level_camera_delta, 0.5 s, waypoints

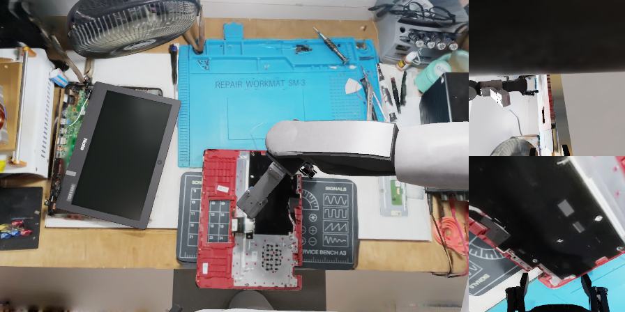R 127 968 202, 15 98 15, -72 0 69, 70. L -118 963 -113, 55 11 83, -6 99 -9, 36. Camera 987, 0 98 21, 100 0 0

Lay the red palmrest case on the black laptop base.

R503486502500500500496 L500500500500500500499
